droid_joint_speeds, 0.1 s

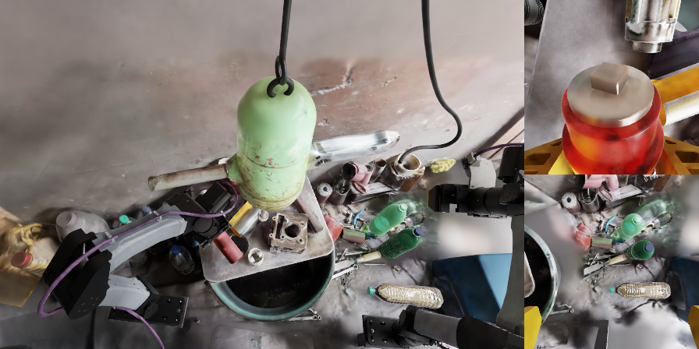R joints -13 77 97 -84 -6 -12, 271 -403 314, 46 1 -89, 2 -100 0, 93. L joints -37 81 51 -47 0 -80, 217 195 84, 18 -14 -98, 66 -72 22, 46. Camera -100 47 947, 53 3 -85, 9 -100 2

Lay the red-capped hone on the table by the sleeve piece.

[0.00, 0.00, 0.00, 0.00, 0.00, 0.00, 0.00, 0.19, 0.05, 0.10, 0.25, -0.15, -0.01, 1.00]
